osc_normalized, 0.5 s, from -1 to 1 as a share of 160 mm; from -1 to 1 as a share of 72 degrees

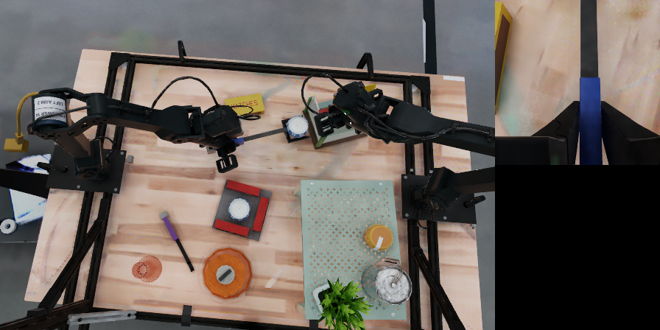R 198 -176 150, 56 33 -76, -50 86 0, 17. L 106 83 54, 17 -50 -85, -94 -34 1, 13. Camera -200 25 1005, 25 2 -97, 9 -100 1

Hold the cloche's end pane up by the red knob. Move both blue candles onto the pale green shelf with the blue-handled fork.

[0.000, 0.000, -0.063, 0.000, 0.000, 0.000, 0.87, 0.000, 0.000, 0.000, 0.000, 0.000, 0.000, 1.00]
